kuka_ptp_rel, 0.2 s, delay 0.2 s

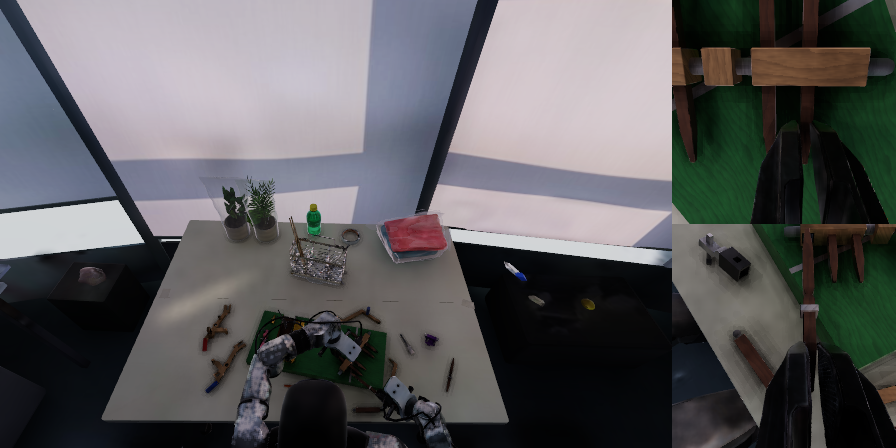R joints 37 -57 -18 -37 33 21 46, 173 -168 72, 47 65 -60, 81 -59 -1, 6. L joints -88 14 -85 36 -17 17 -72, 289 -50 50, -14 -21 -97, -81 59 -1, 7. Camera -104 -17 1073, 69 -1 -73, 2 -100 3

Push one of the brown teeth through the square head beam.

R: PTP_REL {A1 -1.30, A2 0.44, A3 2.08, A4 0.67, A5 -1.00, A6 -0.13, A7 -0.74}
R: GRIP(0.0)
L: PTP_REL {A1 -0.08, A2 0.01, A3 0.04, A4 0.06, A5 -0.02, A6 -0.04, A7 -0.09}
L: GRIP(0.0)
